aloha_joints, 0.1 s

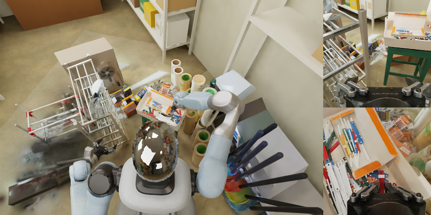R joints 49 71 -110 81 124 -31 15, 619 -102 515, 35 8 -93, 59 -79 15, 11. L joints 108 -79 -72 -137 -16 34 42, 299 322 580, 79 -23 -57, -28 -96 1, 104. Camera -172 -21 1708, 56 2 -83, 5 -100 1
[1.885, -1.387, -1.265, -2.385, -0.272, 0.591, 0.738, 1.00, 0.849, 1.240, -1.927, 1.420, 2.161, -0.547, 0.266, 0.11]

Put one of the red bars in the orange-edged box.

[1.885, -1.387, -1.265, -2.385, -0.272, 0.591, 0.738, 1.00, 0.865, 1.358, -1.967, 1.393, 2.029, -0.515, 0.192, 0.00]
